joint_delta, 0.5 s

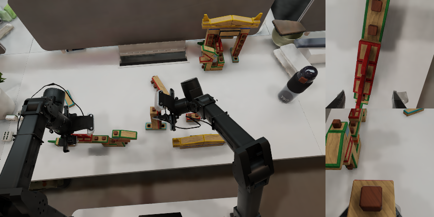R joints 20 115 90 -29 -52 -48, 407 -12 145, 6 86 -50, 100 -7 0, 34. L joints 0 101 95 -79 1 85, 340 302 151, 5 -4 -100, -99 -11 -4, 46. Camera 39 -28 903, 46 -1 -89, -7 -100 -2

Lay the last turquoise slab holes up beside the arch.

R497501500495504500510 L500500500500500500504
